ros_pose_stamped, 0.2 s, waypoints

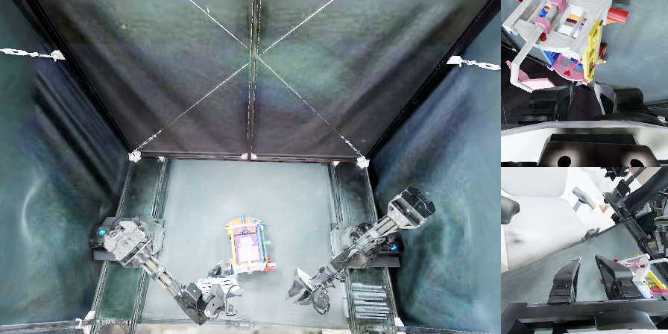R -232 -162 141, -52 67 -52, 52 74 43, 27. L -112 76 183, 75 -21 -63, -10 90 -42, 27. Camera -262 9 1215, 47 -1 -88, 2 -100 2
right_pose: {position: {x: -0.2319, y: -0.1619, z: 0.1409}, orientation: {x: -0.167, y: -0.856, z: -0.321, w: 0.369}}
right_gripper: {position: 0.0270}
left_pose: {position: {x: -0.1123, y: 0.0757, z: 0.1826}, orientation: {x: -0.132, y: 0.892, z: -0.178, w: 0.394}}
left_gripper: {position: 0.0274}

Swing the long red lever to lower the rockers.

right_pose: {position: {x: -0.2238, y: -0.1615, z: 0.1321}, orientation: {x: -0.186, y: -0.836, z: -0.365, w: 0.366}}
right_gripper: {position: 0.0285}
left_pose: {position: {x: -0.0891, y: 0.0917, z: 0.1907}, orientation: {x: -0.257, y: 0.898, z: -0.175, w: 0.311}}
left_gripper: {position: 0.0276}
